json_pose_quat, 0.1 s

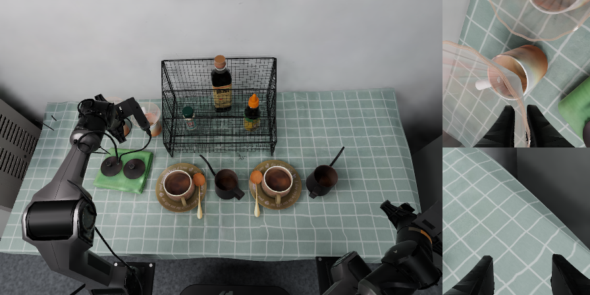R 129 -430 203, 51 -54 -66, -73 -68 0, 36. L 440 346 174, 45 24 -86, -76 -40 -51, 6. Camera 0 -2 873, 43 3 -90, -2 -100 -5
{"right": {"position": [0.129, -0.430, 0.203], "rotation": [0.162, 0.837, -0.363, 0.377], "gripper": 0.036}, "left": {"position": [0.440, 0.346, 0.174], "rotation": [0.226, -0.826, 0.498, -0.135], "gripper": 0.006}}

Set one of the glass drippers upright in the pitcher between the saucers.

{"left": {"position": [0.415, 0.314, 0.186], "rotation": [0.215, -0.802, 0.540, -0.138], "gripper": 0.000}}
